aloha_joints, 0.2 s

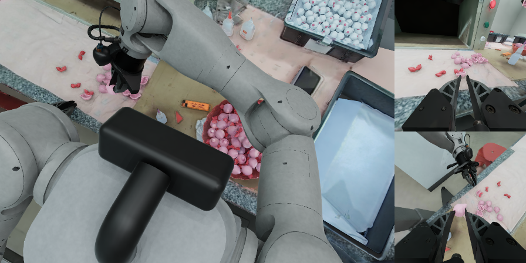R joints -27 -102 13 -74 1 35 83, 208 270 193, -43 33 -84, 69 72 -7, 25. L joints 144 -74 -131 -79 -38 -23 -64, 138 431 38, 90 -28 -33, -25 -96 13, 17. Camera 46 -49 875, 22 11 -97, 45 -89 0
[2.518, -1.290, -2.280, -1.381, -0.658, -0.399, -1.124, 0.20, -0.471, -1.787, 0.225, -1.287, 0.024, 0.603, 1.449, 0.31]

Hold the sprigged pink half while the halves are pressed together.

[2.517, -1.290, -2.280, -1.380, -0.658, -0.399, -1.124, 0.22, -0.485, -1.789, 0.196, -1.267, 0.023, 0.594, 1.423, 0.22]
